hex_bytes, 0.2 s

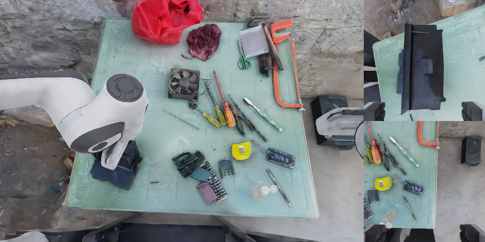R 402 544 191, 0 100 -1, 100 0 -1, 78. L -168 668 213, -22 97 -6, 31 13 94, 78. Camera 860, 0 92 38, 100 0 0

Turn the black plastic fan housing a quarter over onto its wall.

8008008008008008000007FE80180480080080000C
